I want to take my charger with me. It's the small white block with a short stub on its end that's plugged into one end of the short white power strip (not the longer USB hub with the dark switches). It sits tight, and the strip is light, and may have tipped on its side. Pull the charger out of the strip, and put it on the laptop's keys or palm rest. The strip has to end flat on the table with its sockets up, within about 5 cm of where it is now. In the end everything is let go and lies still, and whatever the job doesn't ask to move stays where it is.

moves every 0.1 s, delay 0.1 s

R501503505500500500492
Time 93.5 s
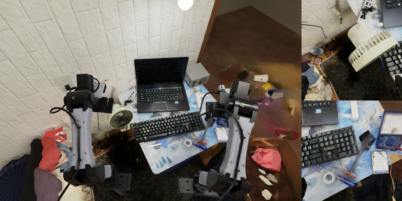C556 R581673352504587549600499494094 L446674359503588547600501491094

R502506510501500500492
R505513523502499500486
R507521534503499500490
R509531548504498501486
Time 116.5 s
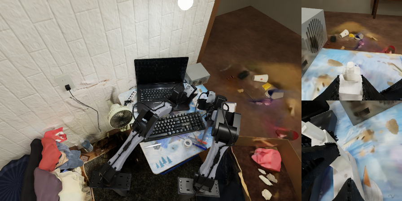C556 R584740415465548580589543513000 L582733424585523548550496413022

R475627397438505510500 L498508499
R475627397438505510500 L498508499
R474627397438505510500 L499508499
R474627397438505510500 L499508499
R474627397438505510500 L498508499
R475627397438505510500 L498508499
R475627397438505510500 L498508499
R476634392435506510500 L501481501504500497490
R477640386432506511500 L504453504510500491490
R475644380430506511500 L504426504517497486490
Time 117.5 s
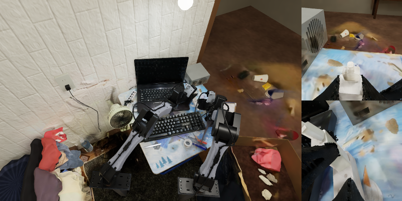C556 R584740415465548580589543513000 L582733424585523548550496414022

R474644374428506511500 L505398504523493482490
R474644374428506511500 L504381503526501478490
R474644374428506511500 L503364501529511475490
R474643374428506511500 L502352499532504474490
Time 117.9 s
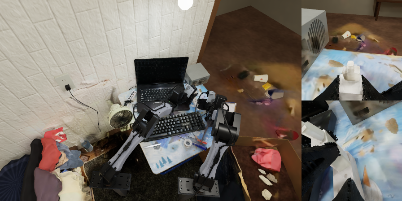C556 R584740415465549580589543513000 L582733424584522550552496415022

R474644374428506511500 L502340497536495473490
R473643374428506511500 L501330494538502470490
R473643374428506511500 L498320494539511466490
R473643374428506511500 L498320494539508468490
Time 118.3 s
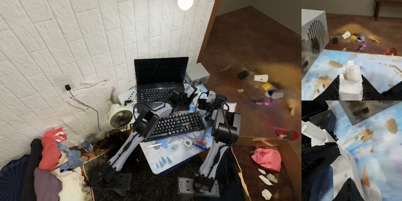C556 R584740415465549580589543513000 L582733424584522550552496414021

R473643374428506511500 L499321493539503468490
R473643373428506511500 L500321491539502468490
R473643373428506511500 L497321494539502468490
R473644373428506511500 L497321494539502468490
R473644373428506511500 L497321494539502468490
R473643373428506511500 L497321494539502468490
R473643374428506511500 L497321494539502468490
R473643373428506511500 L497321494539502468490
R473644373428506511500 L497323494539502468490
R473644373428506511500 L497324494538502468490
R473643373428506511500 L496325495538501468490
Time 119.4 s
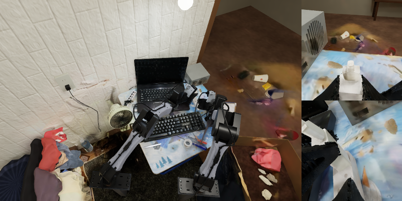C556 R584740415465549580589543513000 L582733424585522549550497414021

R471649366425506512500 L494316493540498468490
R470653359422507512500 L493307491541495468490
R470653359422507512500 L493308490541495468490
R470654358421507512500 L492310490540496467490
R470655358421507512500 L492312490538498467490
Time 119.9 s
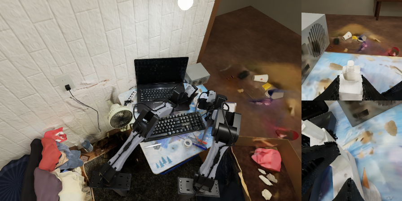C556 R584739415465548580589543513000 L583732424583521551552500415022

R470655357421507512500 L492314490538499466490
R470656357421507512500 L492314490538499466490
R470656357421507512500 L492314490537499466490
R470656357421507512500 L492314490537499466490
R470656357421507512500 L492314490537500466490
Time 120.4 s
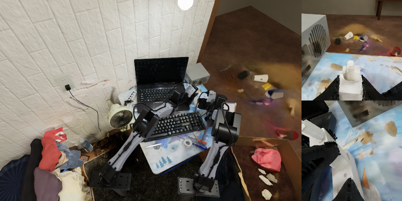C556 R584739416465548580589543513000 L583732424583522552553501415021

R470656357421507512500 L492314490537500466490
R469656357421507512500 L492314490537500466490
R470656357421507512500 L492314490537500466490
R470656357421507512500 L492314490537500466490
R470656357421507512500 L492314490537500466490
R500500500500500500500 L500500500500500500490
hold
R499510497496500501500
R497518493493501502500 L502501501
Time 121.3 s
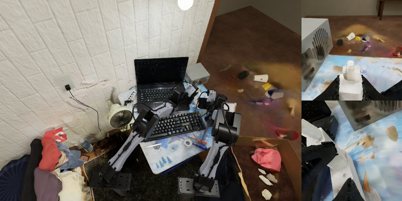C556 R584737417465545582590542516000 L582729425582520554554505416022

R496525489489501502500 L502506498497501498490
R495529486488501503500 L502511497495502499490
R495530486487501503500 L502512496495502499490
R495531485487501503500 L502512496495502499490
